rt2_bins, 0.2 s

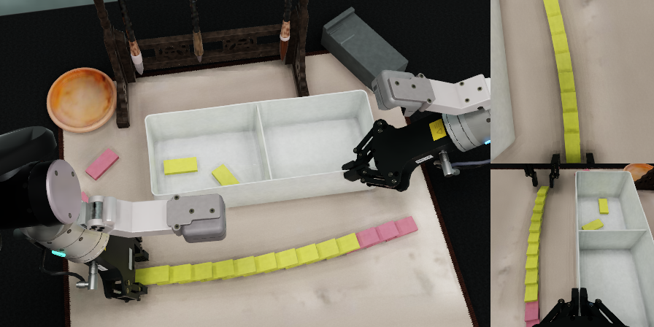R 490 -141 69, 0 76 -64, 100 0 0, 2. L 407 135 28, -2 -25 -97, -100 9 0, 35. Camera 161 35 804, 44 -6 -90, -13 -99 0

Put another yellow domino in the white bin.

0 128 128 128 128 128 128 255 128 127 123 128 128 128 128
